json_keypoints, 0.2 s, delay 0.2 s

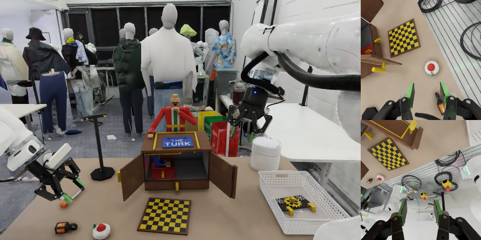R 369 -215 324, -35 35 -87, -52 -84 -13, 55. L 304 318 167, 5 -58 -81, -92 30 -26, 50. Camera -309 -22 623, 94 0 -33, 0 -100 -1
{"right": {"points": [411.2, -257.3, 428.5, 389.1, -183.5, 329.1, 349.7, -246.9, 319.3]}, "left": {"points": [298.9, 387.2, 265.0, 272.1, 328.3, 158.0, 336.8, 307.3, 176.5]}}

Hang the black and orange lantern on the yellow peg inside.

{"right": {"points": [411.0, -257.4, 428.6, 388.9, -183.6, 329.2, 349.4, -247.0, 319.4]}, "left": {"points": [295.5, 502.1, 206.6, 262.2, 413.7, 124.9, 331.4, 408.0, 132.7]}}
